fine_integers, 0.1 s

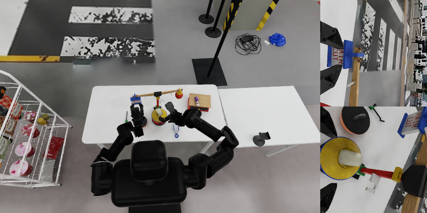R 511 -110 184, 58 41 -70, 58 -82 0, 83. L 532 97 305, 94 12 -32, 12 -99 -2, 30. Camera -103 -36 1395, 49 -3 -87, -5 -100 1
51148,-11009,18371,-25731,-8203,-10742,8328,53211,9677,30542,-24841,-1248,-17757,2956

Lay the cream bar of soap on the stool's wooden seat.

51093,-10782,18378,-25724,-8225,-10724,8350,53212,9685,30547,-24851,-1255,-17764,3142
